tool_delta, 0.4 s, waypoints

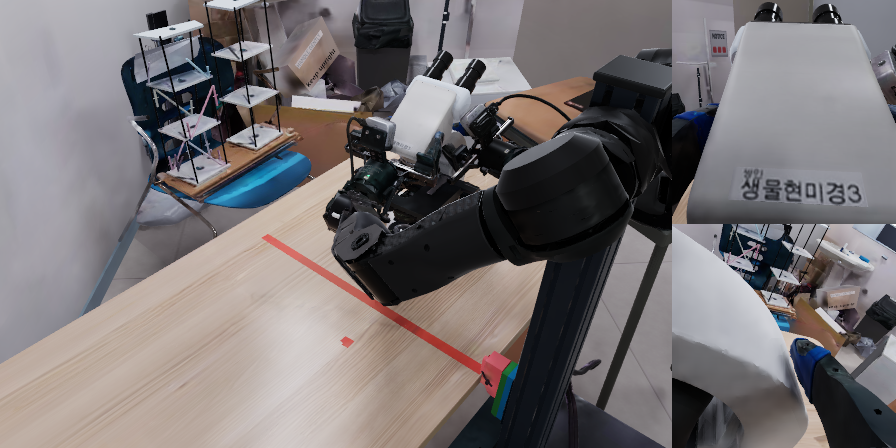R 202 522 951, -62 6 78, 70 -41 58, 33. L 130 457 854, 56 -34 76, 81 -1 -59, 83. Camera 768, 0 61 79, 100 0 0

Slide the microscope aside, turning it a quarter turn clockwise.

R497512503490497502467 L499493511495501497488
